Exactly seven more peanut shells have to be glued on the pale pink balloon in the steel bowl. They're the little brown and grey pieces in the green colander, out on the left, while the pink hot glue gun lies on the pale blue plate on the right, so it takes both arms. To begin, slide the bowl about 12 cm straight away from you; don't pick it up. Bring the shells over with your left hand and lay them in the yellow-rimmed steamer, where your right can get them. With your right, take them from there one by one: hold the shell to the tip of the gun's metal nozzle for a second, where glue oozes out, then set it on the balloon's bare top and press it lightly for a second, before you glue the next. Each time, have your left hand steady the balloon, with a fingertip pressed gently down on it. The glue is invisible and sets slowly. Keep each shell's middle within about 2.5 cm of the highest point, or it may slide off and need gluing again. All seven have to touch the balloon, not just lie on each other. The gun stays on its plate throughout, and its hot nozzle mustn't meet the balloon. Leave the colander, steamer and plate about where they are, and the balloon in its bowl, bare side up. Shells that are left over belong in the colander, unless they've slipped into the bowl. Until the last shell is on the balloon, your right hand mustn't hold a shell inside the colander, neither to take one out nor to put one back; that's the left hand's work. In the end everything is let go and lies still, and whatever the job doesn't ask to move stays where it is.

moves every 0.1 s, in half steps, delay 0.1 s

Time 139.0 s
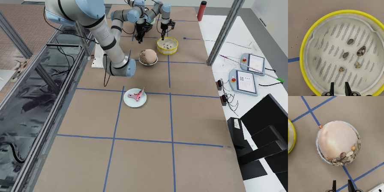C554 R496695537500600500443500418027 L553722594500600500471500404025

L442408602500522500500
L438408607500524500500
L430400621500526500500
L425394629500530500500
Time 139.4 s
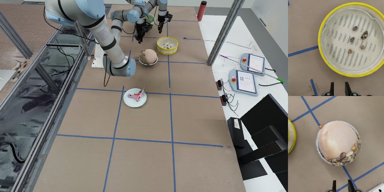C554 R496695537500600500443500418027 L546710606500600500462500407025

L439416603500522500500
L439414605500524500500
L435412608500524500500
L428402620500528500500
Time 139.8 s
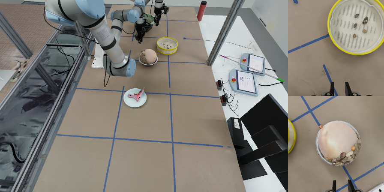C554 R496695537500600500443500418027 L537699619500600500452500412025

L423394628500530500500
L440416601500524500500
L439414605500524500500
L435412608500524500500
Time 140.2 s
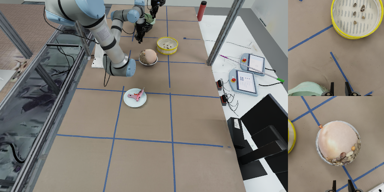C554 R496695537500600500443500418027 L528687635500600500442500419025

L429404618500526500500
L423396628500528500500
L438418600498522499500
L457442569498516499500
